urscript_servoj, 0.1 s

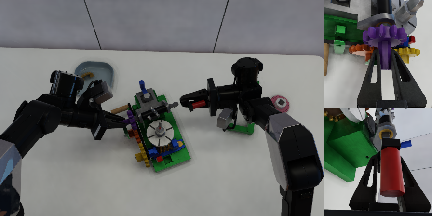R joints 15 127 -84 -15 82 -99, 403 -54 132, -14 99 -8, 35 13 93, 23. L joints -17 107 -85 39 -45 28, 333 121 139, 10 -80 -59, -85 -37 37, 16. Camera 71 4 894, 38 1 -93, 3 -100 0
servoj([0.2605, 2.2188, -1.4580, -0.2682, 1.4302, -1.7313]) # right
rq_move(194) # right
servoj([-0.2938, 1.8633, -1.4874, 0.6723, -0.7901, 0.4951]) # left
rq_move(213) # left

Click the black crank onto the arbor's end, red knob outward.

servoj([0.2630, 2.2122, -1.4520, -0.2679, 1.4268, -1.7352]) # right
rq_move(255) # right
servoj([-0.2993, 1.8663, -1.4852, 0.6610, -0.7965, 0.4856]) # left
rq_move(255) # left
